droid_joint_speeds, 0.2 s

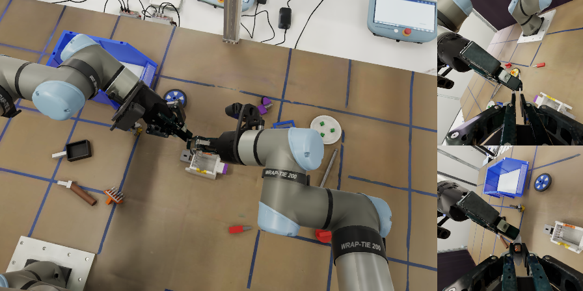R joints 93 -91 117 -125 -41 -3, 456 -15 290, 7 76 -65, 20 -65 -74, 18. L joints -92 -103 -97 -93 38 -189, 480 12 286, -27 -79 -56, -44 61 -66, 11. Camera 256 -122 972, 30 7 -95, 22 -98 0

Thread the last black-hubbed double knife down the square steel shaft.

[0.00, 0.00, 0.00, 0.01, 0.00, -0.01, 1.00, 0.00, 0.00, 0.00, 0.00, 0.01, 0.00, 1.00]
